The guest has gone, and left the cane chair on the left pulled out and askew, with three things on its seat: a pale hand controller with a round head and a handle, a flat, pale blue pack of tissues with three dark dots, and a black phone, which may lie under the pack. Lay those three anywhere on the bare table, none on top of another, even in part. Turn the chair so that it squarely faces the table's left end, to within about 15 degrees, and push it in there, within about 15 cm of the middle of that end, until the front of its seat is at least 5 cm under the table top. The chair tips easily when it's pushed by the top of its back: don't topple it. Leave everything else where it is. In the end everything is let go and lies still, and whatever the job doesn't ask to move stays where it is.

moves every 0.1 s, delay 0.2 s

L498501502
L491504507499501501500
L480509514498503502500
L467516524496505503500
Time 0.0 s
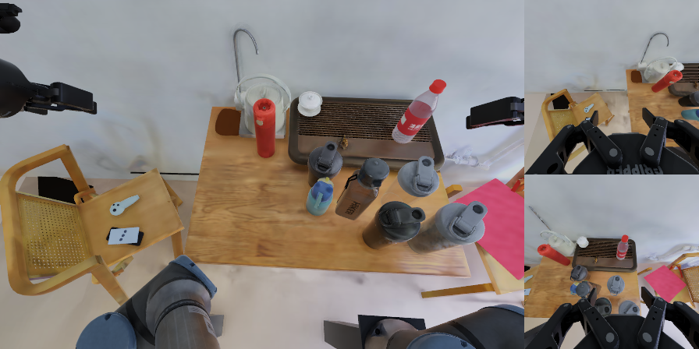C562 R593591320502588547600499497088 L412588332501587550600501498087

L453525534495507504500
L440534543494508506500
L428546551492510507500
L417560557491512507500
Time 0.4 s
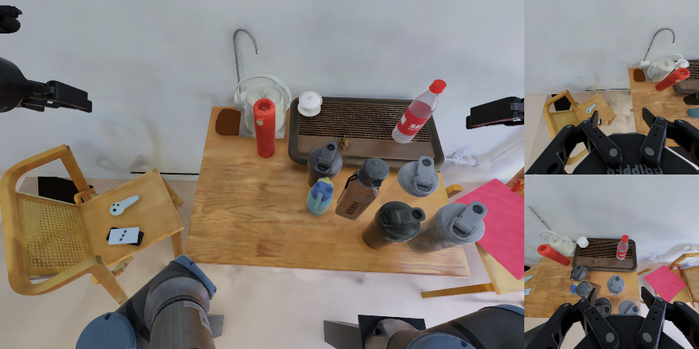C562 R593591320502588547600499497088 L404592338501588547600503493087

L409575561489514508500
L428562547492511506500
L425574548491512506500
L421588547490514506500
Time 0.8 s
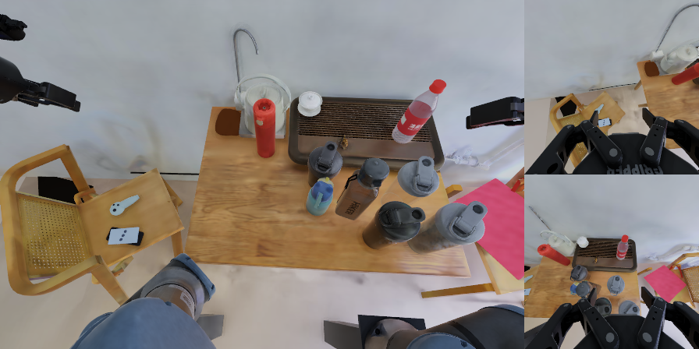C562 R593591320502588547600499497088 L384607351500592540598508483087

L437573537492511505500
L431591539491513505500
L428609538490515505500
L442590529491512504500
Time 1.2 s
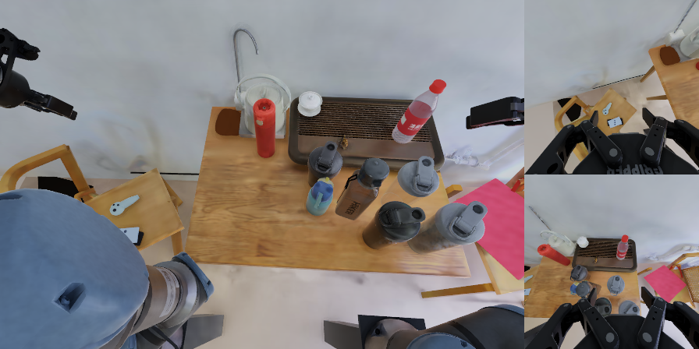C562 R593591320502588547600499497088 L367626362499594533595511472087

L439609528490514505500
L439626524489516505500
L452604518491513504500
L451622514490515503500
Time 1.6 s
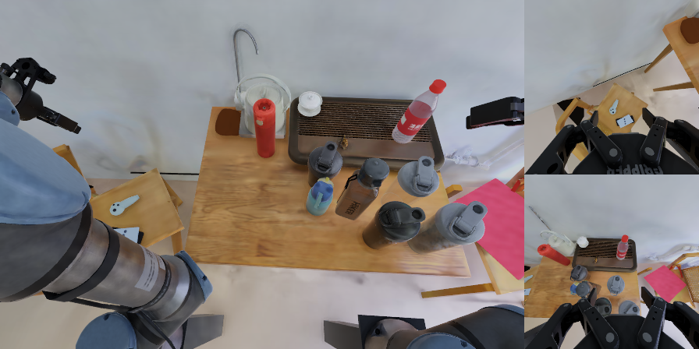C562 R593591320502588547600499497088 L352650369499597525591511461087

L454636508489516503500
L465610505492513502500
L467625499491515502500
L472634493490516502500
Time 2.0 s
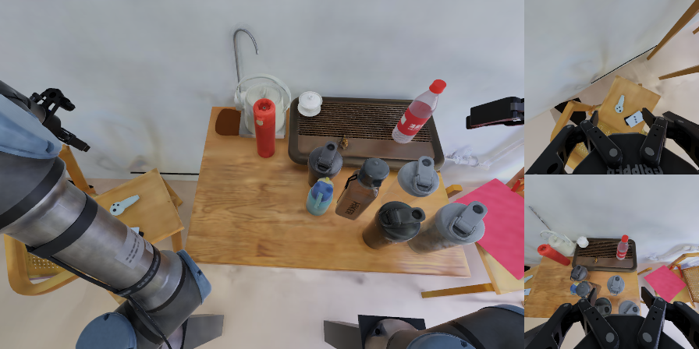C562 R593591320502588547600499497088 L341680373499599517585510448087

L479607492492513501500
L483618487491514501500
L488621481491514501500
L492629476491515500500
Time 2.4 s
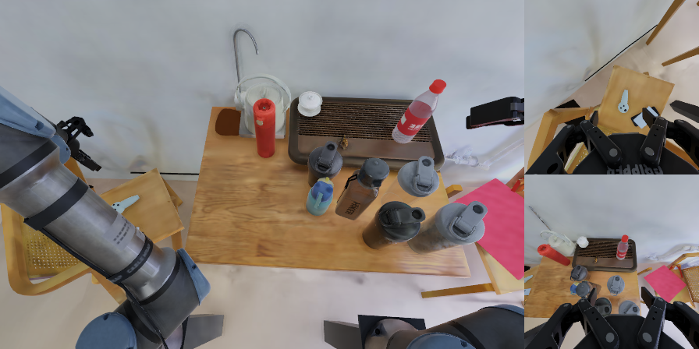C562 R593591320502588547600499497088 L335709371499600510578507438087

L496601479493512500500
L499597477493511500500
L503589476494511500500
L505584475494510500500
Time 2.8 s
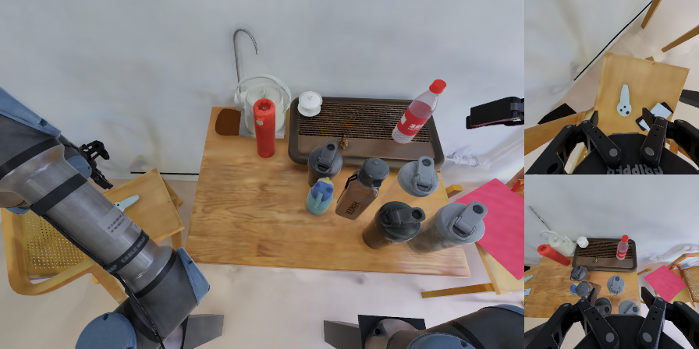C562 R593591320502588547600499497088 L333737366500600503571502429087

L506573477495509500500
L505556482496507500500
L503536488497504500500
L501521493498502500500
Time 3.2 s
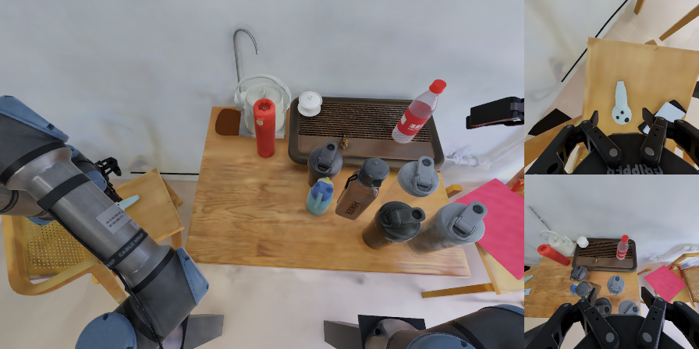C562 R593591320502588547600499497088 L334756361500600498565499424087

L500511496
L500506498
L499503499
hold
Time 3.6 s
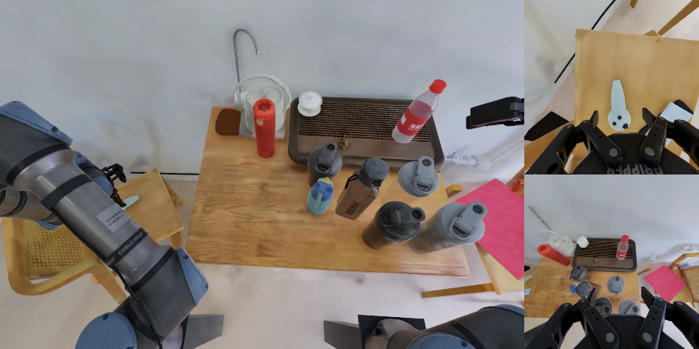C562 R593591320502588547600499497088 L335761359500600497563497423087

hold
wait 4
L500504500500500500491
L500509500500500500491
L500514500500499500481
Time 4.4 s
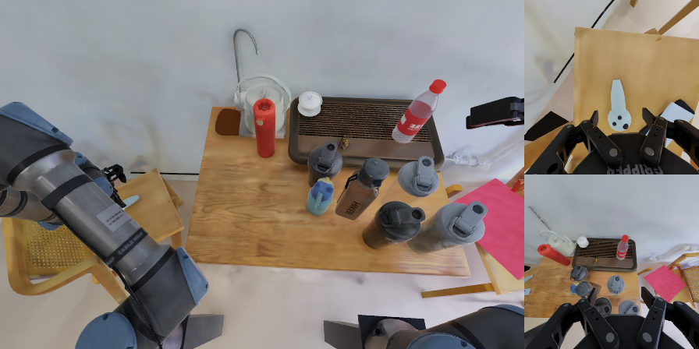C562 R593591320502588547600499497088 L334761359500600496563497423087

L500517500500499500481
L500519500500499500484
L500519500500499500486
L500519499500499500494
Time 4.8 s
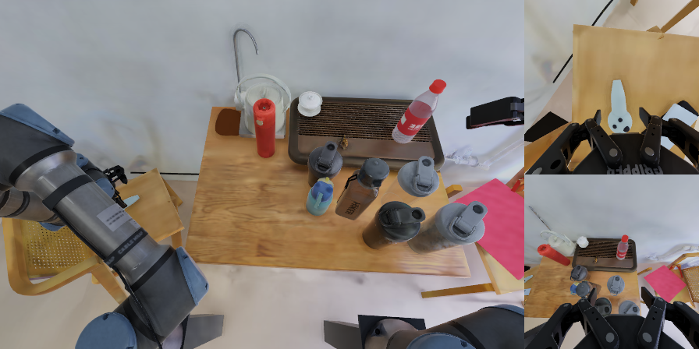C562 R593591320502588547600499497088 L334764359500600496564497423070

L500519499
L500515499
L500514500
L500513500
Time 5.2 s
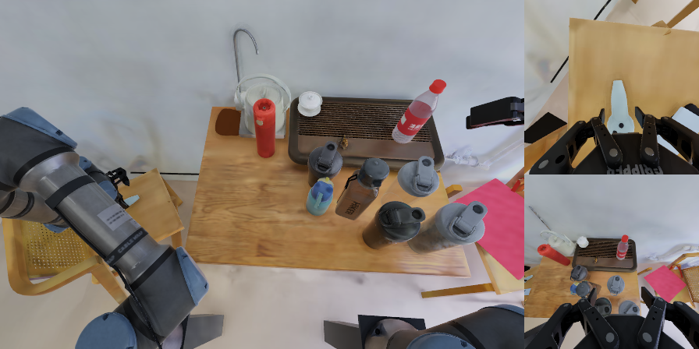C562 R593591320502588547600499497088 L334769359500600496564497423064

L500510500
L501508500
L501507500
L501504500500500500488
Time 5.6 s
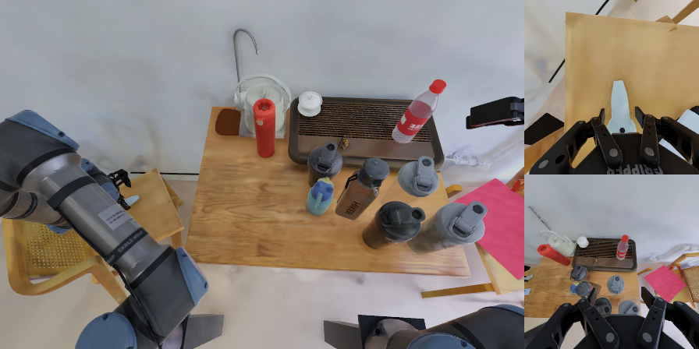C562 R593591320502588547600499497088 L334772359500600496564497423064

L500502500500500500488
L500500500500500500476
L500498500500500500476
L500496500500500500474
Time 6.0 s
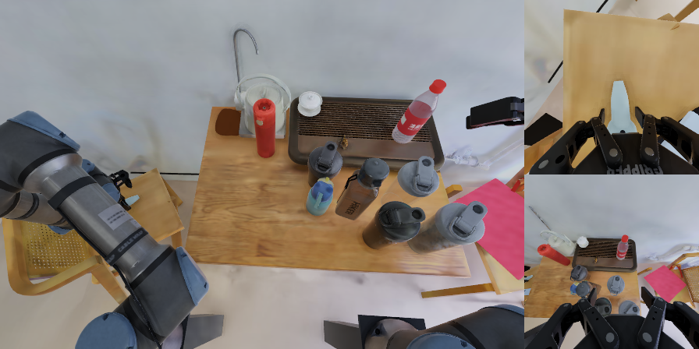C562 R593591320502588547600499497088 L334773359500600496564497423054

L500494500500500500476
L500493500500500500471
L501492500500500500473
L501490500500500500463
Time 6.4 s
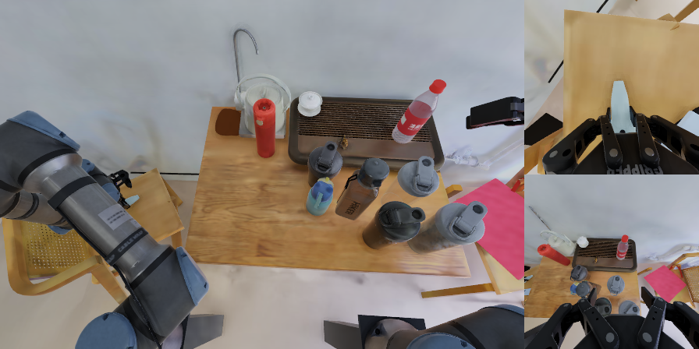C562 R593591320502588547600499497088 L334772359500600496564497423037

L501489500500500500463
L501485500500500500463
L501482500
L500485500
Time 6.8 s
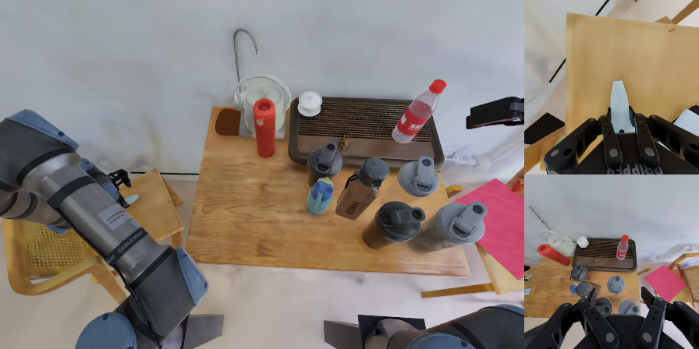C562 R593591320502588547600499497088 L334770359500600497564497423037

L500488500
L500492500
L501495500
L501497500
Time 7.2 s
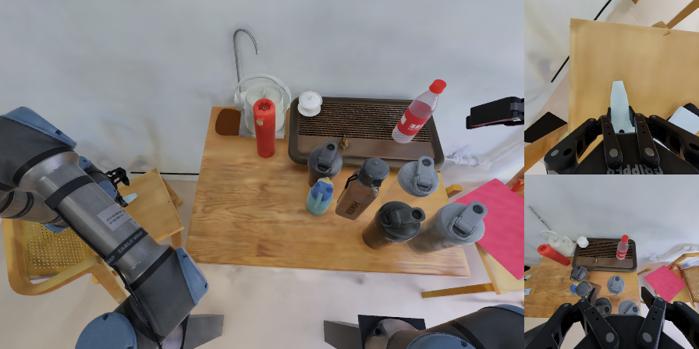C562 R593591320502588547600499497088 L334767359500600497564497423037

L501498500
hold
hold
hold
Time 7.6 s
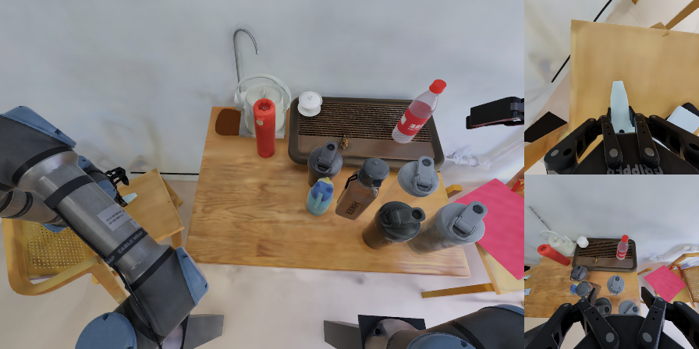C562 R593591320502588547600499497088 L334766359500600497564497423037

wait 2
L504495504500501500490
L516479514500504500490
L536454529501509500490
L562425543501514500490
L592397554501520499490
L580413544501517499490
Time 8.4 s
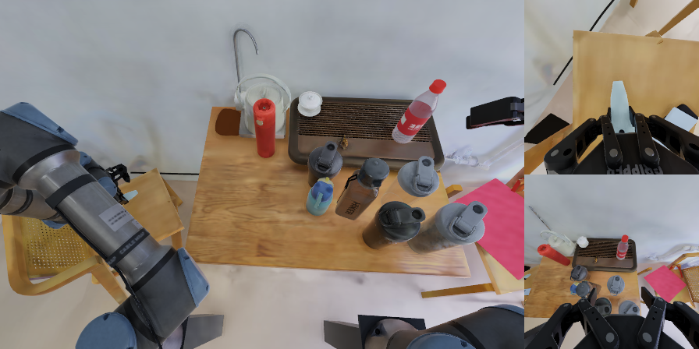C562 R593591320502588547600499497088 L339759363500600497561498421037

L603397542501521499490
L579424528501516500490
L605405524501520500490
L582428516501516500490
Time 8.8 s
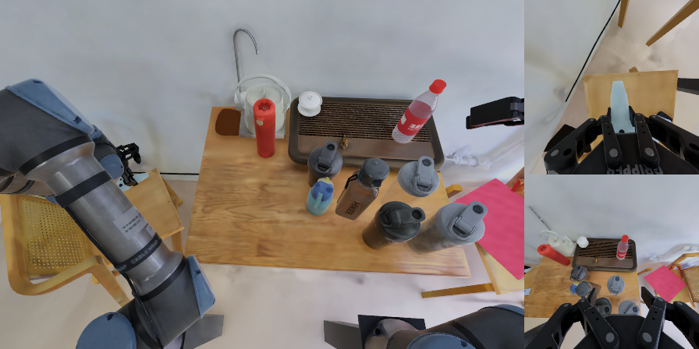C562 R593591320502588547600499497088 L361736375500600498547498412037

L610408509501520500490
L586429504500516500490
L612412493501520500490
L587433492500516500490
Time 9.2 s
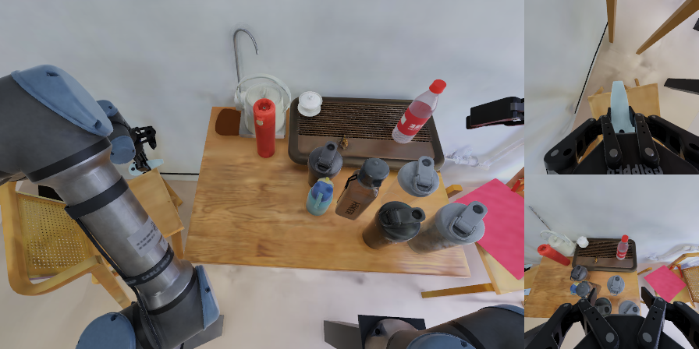C562 R593591320502588547600499497088 L384716379499600498534499406037

L609419479501520499490
L583439481500515499490
L600428467501519499490
L607425455501520499490
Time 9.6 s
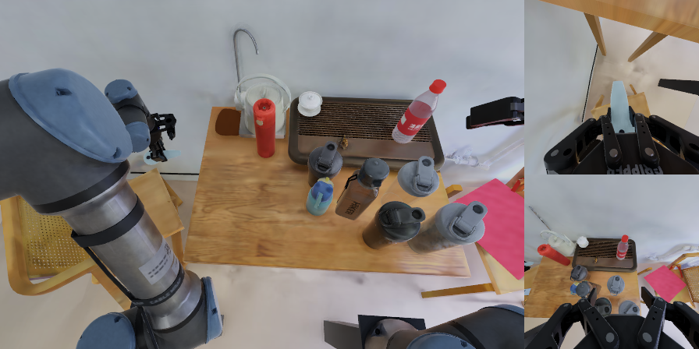C562 R593591320502588547600499497088 L408697376499600499519499402037

L586440461501517500490
L585442454501517500490
L573451455500515500490
L558461460500512500490
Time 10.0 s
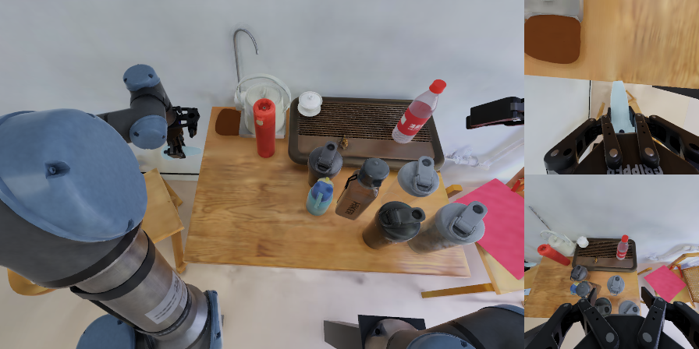C562 R593591320502588547600499497088 L431681367500600500504500400037

L540473471500509500490
L524484482500505500490
L512492490500503500490
L506497495
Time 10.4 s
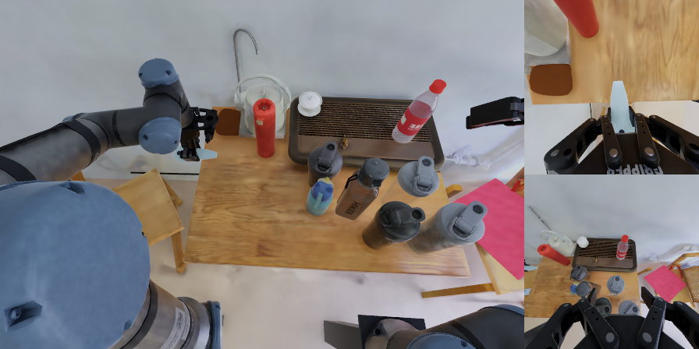C562 R593591320502588547600499497088 L444672359500600500495500400037

L502499498
hold
hold
hold
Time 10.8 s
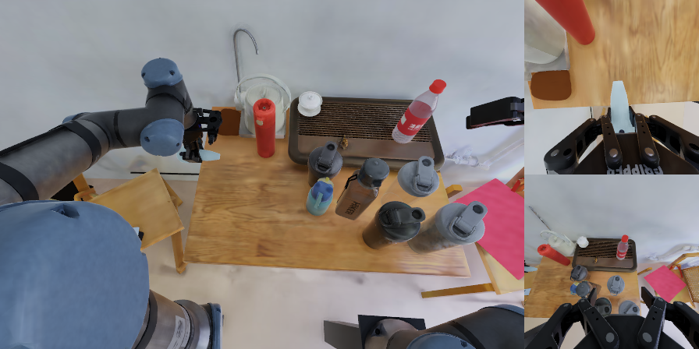C562 R593591320502588547600499497088 L445671357500600500494500400037

hold
L504504500
L508507500
L512511500
L515513499
L516514499
L517515499
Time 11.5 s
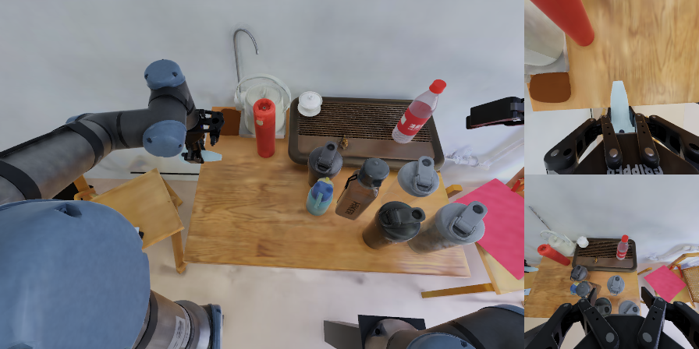C562 R593591320502588547600499497088 L447673357500600500493500400037

L517515499
L517515499
L517515499
L517515499
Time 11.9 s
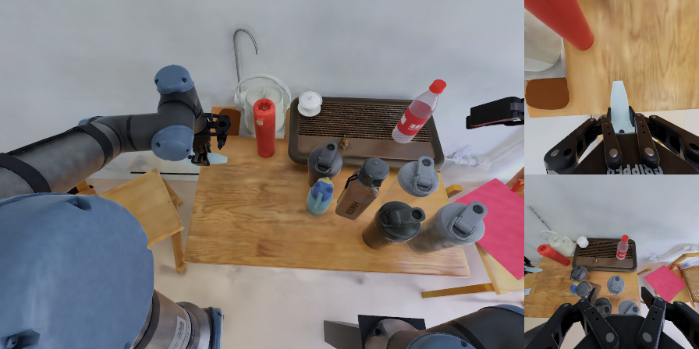C562 R593591320502588547600499497088 L451676357500600500493500400037

L518516499
L518516499
L518516499
L517515500
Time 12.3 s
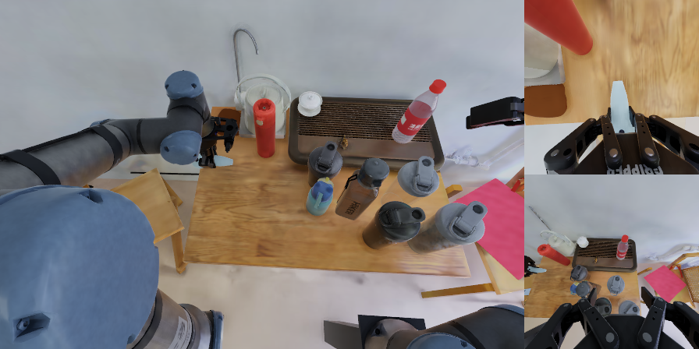C562 R593591320502588547600499497088 L456680357500600500493500400037

L517515500
L517515500
L517515499
L517515499
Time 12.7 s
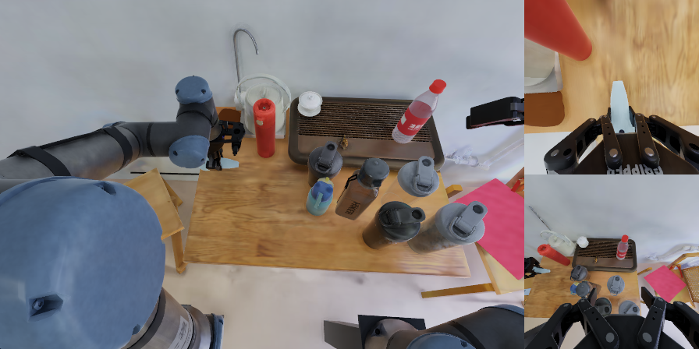C562 R593591320502588547600499497088 L460683357500600500493500400037

L513516499
L509516499
L505515500
L503513500
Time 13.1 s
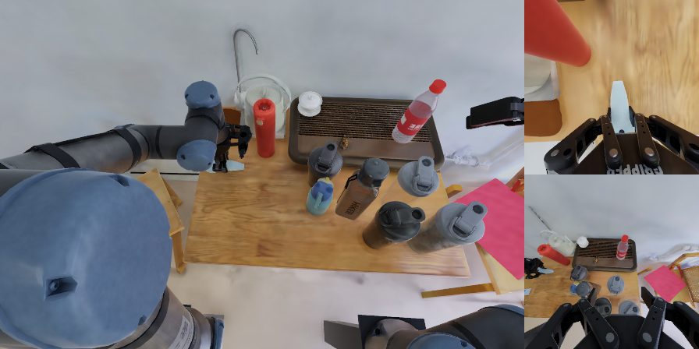C562 R593591320502588547600499497088 L463687356500600500493500400037

L501510500500500500516
L501506500500500500516
L500504500500500500516
L500502500500500500516
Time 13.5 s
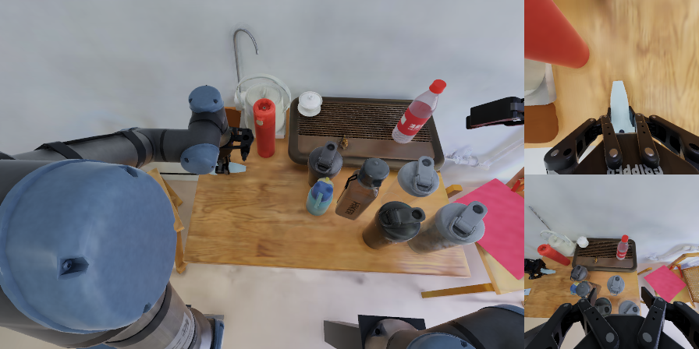C562 R593591320502588547600499497088 L464689356500600500493500400037

L500502500500500500514
hold
hold
hold
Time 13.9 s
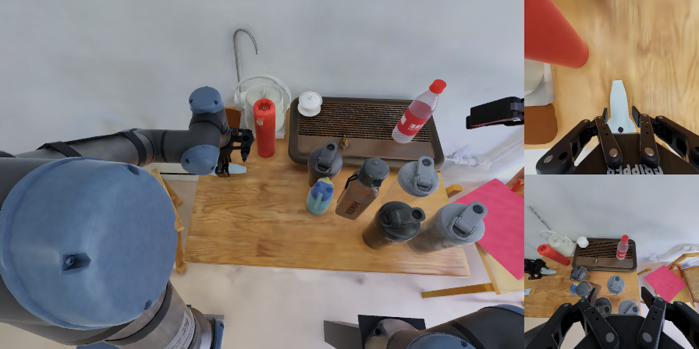C562 R593591320502588547600499497088 L464690356500600500493500400053

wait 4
L500495500500500500517
L500491500500500500517
L496488501500500500535
L491484502500500500535
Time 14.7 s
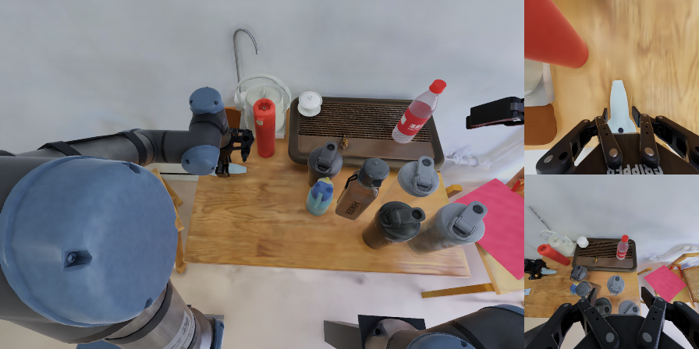C562 R593591320502588547600499497088 L464690356500600500493500400053

L487483502500500500522
L484483503500500500518
L482483502500500500505
L482483502
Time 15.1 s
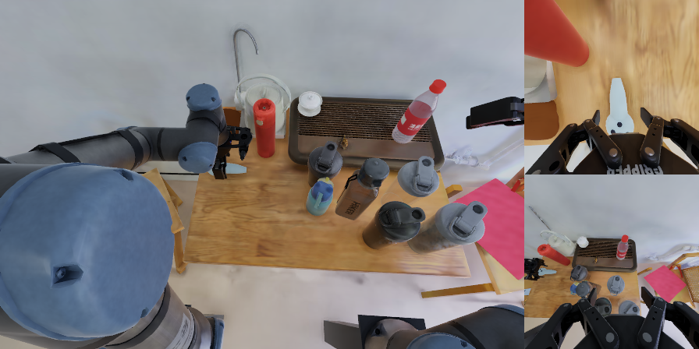C562 R593591320502588547600499497088 L462687356500600499493499400087

L481483502
L481483502
L481482503
L481482503
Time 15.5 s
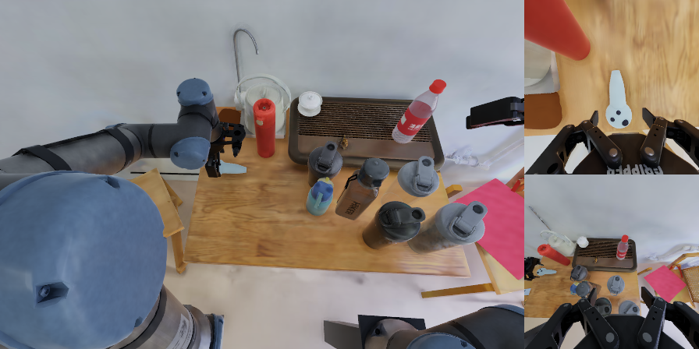C562 R593591320502588547600499497088 L458683356500600499493499400087

L485486502
L490490502
L494494501
L497496501
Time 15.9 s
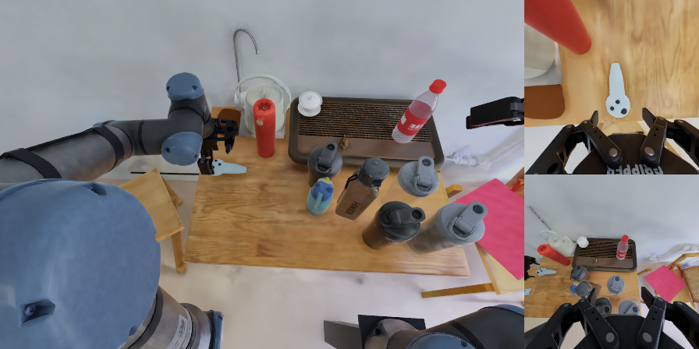C562 R593591320502588547600499497088 L454680357500600499493499400087

L498497501
L499498501
L499498501
hold
hold
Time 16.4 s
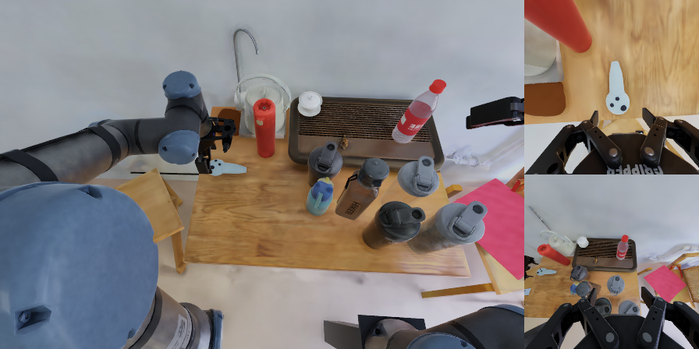C562 R593591320502588547600499497088 L453679357500600499493499400087

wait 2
L495504502
L479513508498499499500
L454527515496499498500
L424545521494498497500
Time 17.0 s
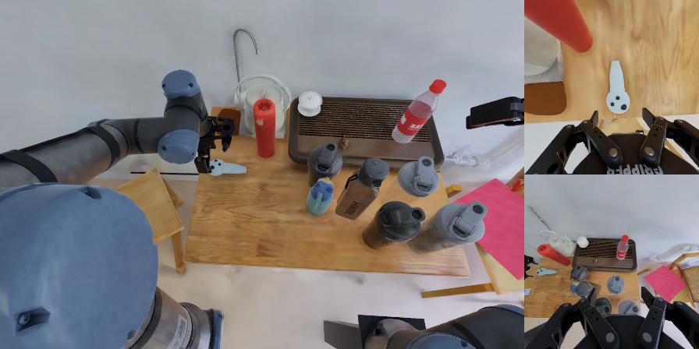C562 R593591320502588547600499497088 L452679357500600500493500400087

L393563522491498495500
L409554516493498496500
L388567510492498494500
L370580498491498492500
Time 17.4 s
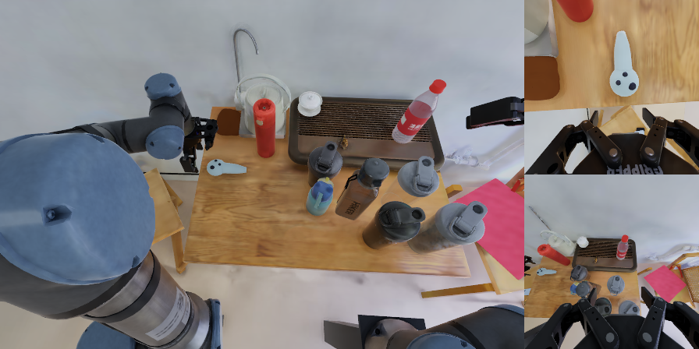C562 R593591320502588547600499497088 L433690362502600494495494400087

L393567495493498493500
L375581481492497490500
L408561482495498492500
L391576467495497489500
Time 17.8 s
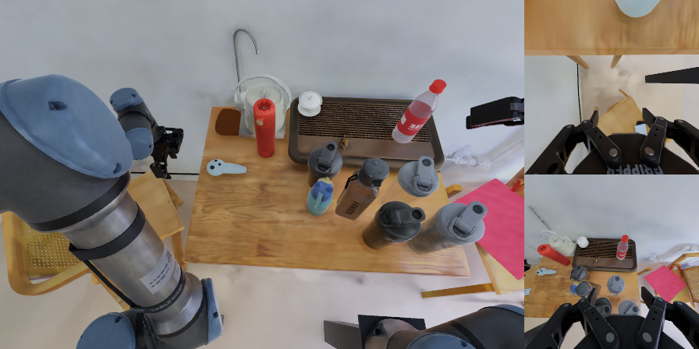C562 R593591320502588547600499497088 L406706363508599488496488401087

L418559471497498492500
L402574454497497489500
L427557462498498491500
L414571446498497488500
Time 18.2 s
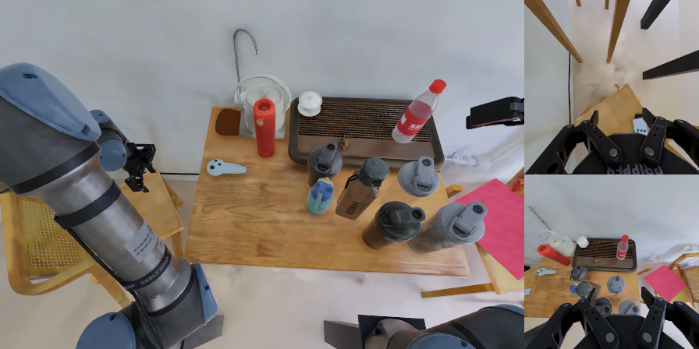C562 R593591320502588547600499497088 L382722356516597484497484401087

L411581431500496487500
L429567442500497489500
L432571433501497488500
L441568432502497488500
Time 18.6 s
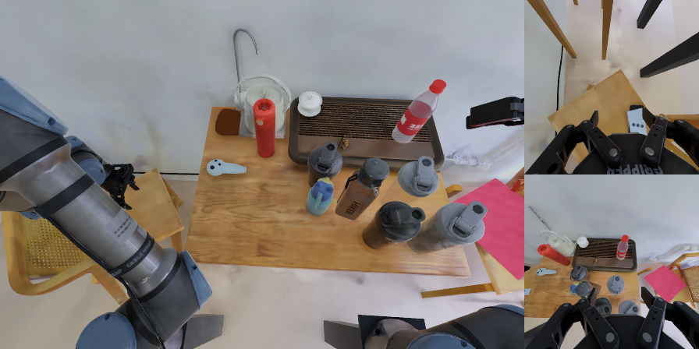C562 R593591320502588547600499497088 L361739343526595483498483401087

L450563434503497489500
L462551445503497491500
L476535461502498494500
L487522477501499497500
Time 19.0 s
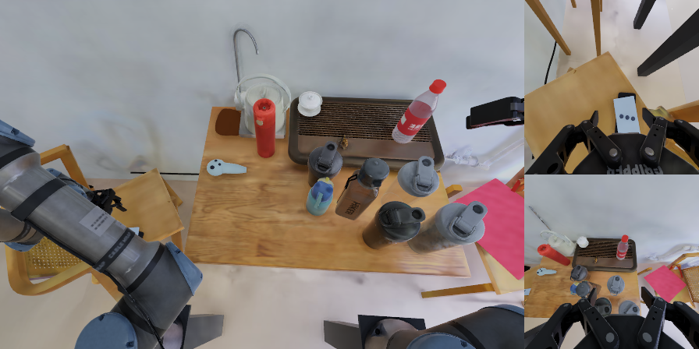C562 R593591320502588547600499497088 L347754327535593486499485401087

L494512488
L498507494
L500504497
L501502498
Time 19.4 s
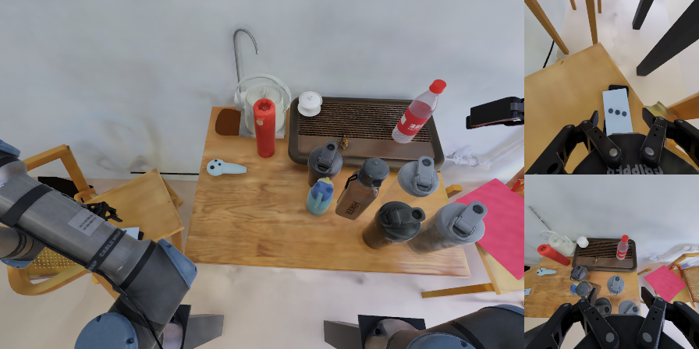C562 R593591320502588547600499497088 L343759322537592487499486401087

L501502499
hold
hold
hold
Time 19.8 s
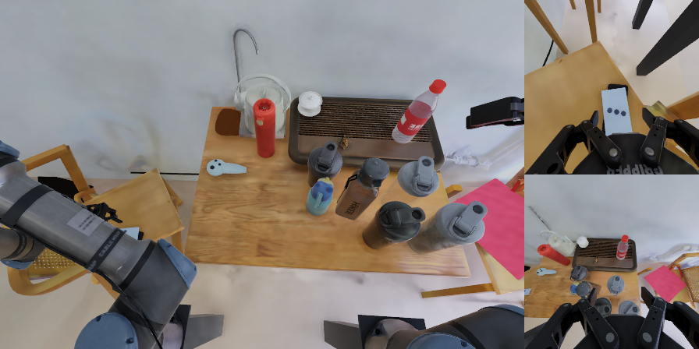C562 R593591320502588547600499497088 L343760322537592487499486401087

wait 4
L500504501
L500509501
L500513501
L499516501501501500500
L498518501
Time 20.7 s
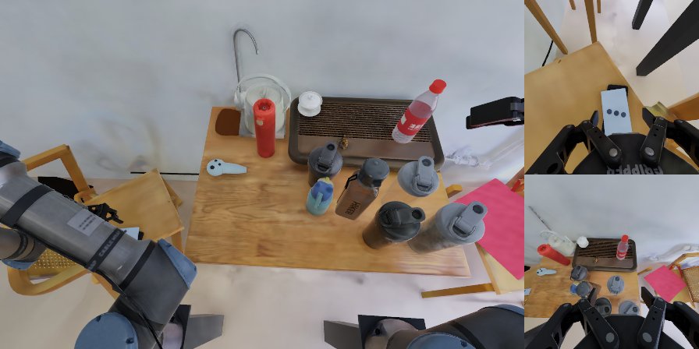C562 R593591320502588547600499497088 L344761321537592487499486401087

L498519501
L498519501
L498519501
L498515501
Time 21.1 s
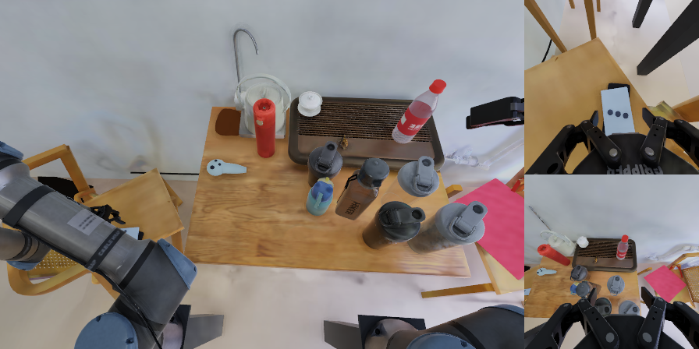C562 R593591320502588547600499497088 L344765322537592487498486401087

L498514501
L499513501
L499510500
L499508500
